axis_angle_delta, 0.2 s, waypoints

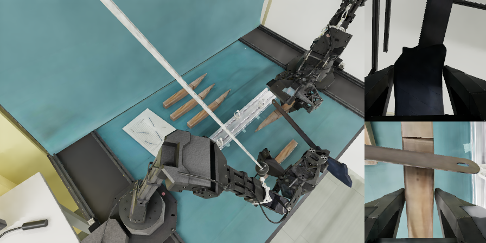R -77 -94 159, 0 3 -100, 99 -13 0, 27. L -253 5 178, -2 -100 -8, 19 -8 98, 45. Camera -211 496 792, 42 -37 -83, -66 -75 0

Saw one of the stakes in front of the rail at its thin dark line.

right position: 0.0 0.0 0.0; rotation: 0.25 -0.03 0.97 0.1; gripper: 0.0
left position: 0.1 -0.1 0.4; rotation: -0.86 0.49 0.17 0.8; gripper: 0.0
